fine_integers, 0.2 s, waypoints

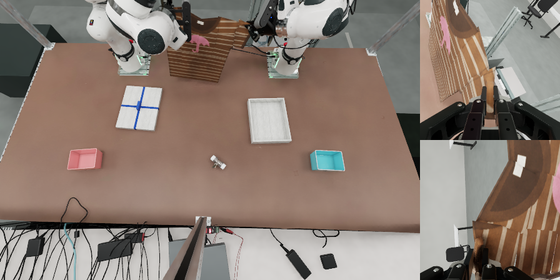R 150 -138 515, -92 0 -40, 40 -2 -91, 15. L 161 183 460, -63 -56 -54, -78 42 46, 12. Camera 872 33 1034, -31 -1 -95, -2 100 0
14982,-13803,51491,-15293,-14931,9986,1490,16140,18329,46018,13086,-17000,836,1166

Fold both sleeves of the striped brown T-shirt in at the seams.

15108,-13623,51001,-15656,-15079,10260,45,15617,18452,46112,13132,-16643,1101,0
